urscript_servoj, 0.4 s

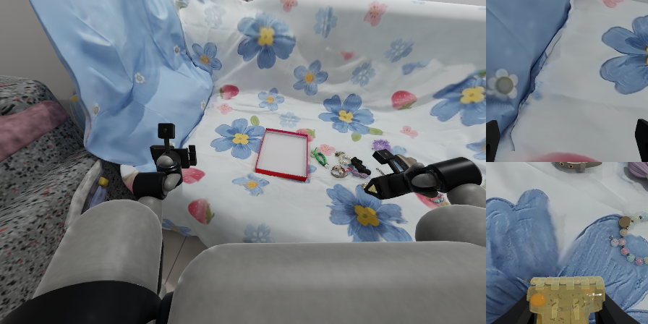R joints 27 54 36 -135 29 74 -34, 420 -382 103, 44 13 -89, 26 -97 -1, 36. L joints 23 19 14 -141 17 46 -2, 540 272 181, 93 1 -37, 1 -100 0, 89. Torso joints 302. Base. Camera 60 62 617, 69 -1 -72, -1 -100 1
servoj([0.4704, 0.9351, 0.6340, -2.3565, 0.5109, 1.2888, -0.5882]) # right
rq_move(152) # right
servoj([0.4012, 0.3260, 0.2434, -2.4540, 0.2971, 0.8108, -0.0397]) # left
rq_move(3) # left
set_torso([0.302])
set_base([0.000, 0.000, 0.0000])

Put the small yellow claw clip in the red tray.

servoj([0.2706, 0.8561, 0.3761, -2.3227, 0.5695, 1.3577, -0.3711]) # right
rq_move(255) # right
set_base([0.000, 0.000, -0.0001])
